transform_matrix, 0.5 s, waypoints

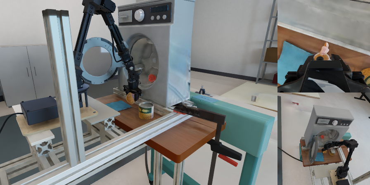R 294 59 50, 20 17 -96, 33 -94 -9, 28. Camera -194 -570 344, 61 73 -32, 77 -64 0
matrix: 0.921 0.331 0.205 0.294 0.300 -0.939 0.168 0.059 0.248 -0.094 -0.964 0.050; gripper: 0.028

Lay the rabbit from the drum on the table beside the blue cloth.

matrix: 0.964 -0.237 0.122 0.280 -0.258 -0.947 0.194 0.091 0.070 -0.219 -0.973 0.051; gripper: 0.000
